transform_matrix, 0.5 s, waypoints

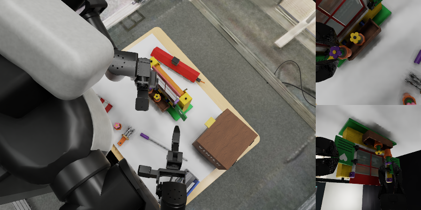R 270 -166 172, 67 66 -34, 24 24 94, 0. L 297 56 135, 10 6 -99, -73 68 -3, 27. Camera 117 -236 1142, 15 19 -97, 78 -62 0
right matrix: -0.705 0.240 0.667 0.270 0.709 0.240 0.663 -0.166 -0.001 0.941 -0.339 0.172; gripper: 0.000
left matrix: -0.673 -0.733 0.098 0.297 -0.731 0.680 0.064 0.056 -0.113 -0.028 -0.993 0.135; gripper: 0.027

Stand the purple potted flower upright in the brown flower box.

right matrix: -0.704 0.241 0.668 0.270 0.710 0.239 0.663 -0.166 0.000 0.941 -0.339 0.172
left matrix: -0.673 -0.732 0.101 0.302 -0.731 0.680 0.059 0.050 -0.112 -0.034 -0.993 0.133; gripper: 0.020
